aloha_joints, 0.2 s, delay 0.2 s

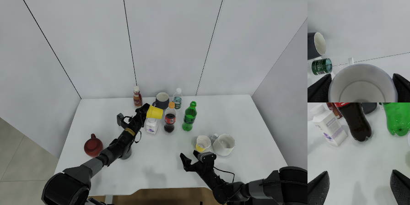R joints 73 86 -11 52 -56 6, 219 -95 82, 83 42 -37, 29 -88 -37, 75. L joints -25 84 -38 7 -41 -83, 387 110 225, 87 -49 -3, -7 -18 98, 73. Camera -63 68 844, 63 0 -78, -2 -100 -2
[-0.437, 1.466, -0.668, 0.120, -0.719, -1.454, 0.73, 1.275, 1.509, -0.193, 0.912, -0.971, 0.102, 0.75]

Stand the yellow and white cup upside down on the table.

[-0.551, 1.396, -0.569, -0.027, -0.792, -1.565, 0.71, 1.153, 1.440, -0.259, 0.596, -0.937, 0.288, 0.77]
